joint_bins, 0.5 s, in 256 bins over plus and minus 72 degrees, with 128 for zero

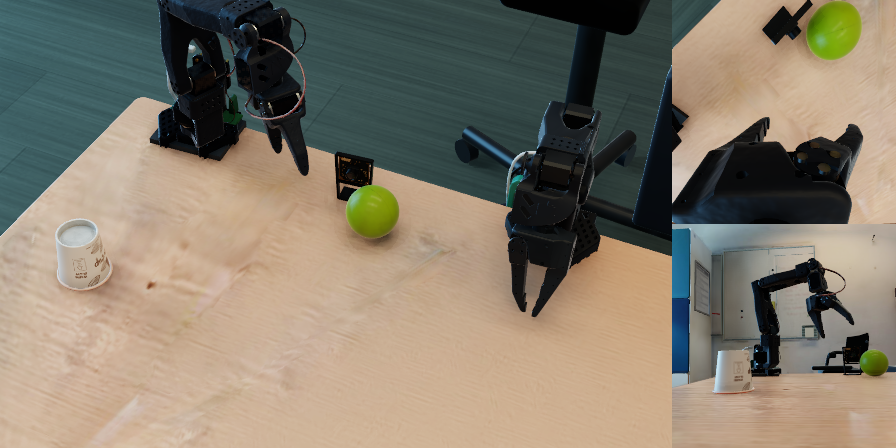R joints -64 -14 7 90 -12, 86 168 104, 5 11 -99, 66 74 11, 67. Camera 997 596 933, -68 -27 -68, -37 93 0

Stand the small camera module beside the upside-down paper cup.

112 143 111 133 148 151
